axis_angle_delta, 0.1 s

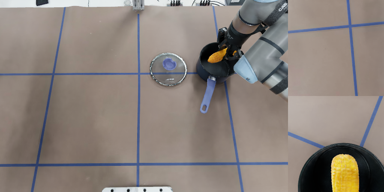R 617 -355 124, 0 0 -100, -94 -35 0, 34. L 452 844 209, 0 3 -100, -9 -100 -3, 88. Camera 205 -32 784, 34 0 -94, -1 -100 0

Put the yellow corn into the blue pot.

right position: 0.0 0.2 -2.4; rotation: -0.63 0.54 -0.56 0.2; gripper: 0.0
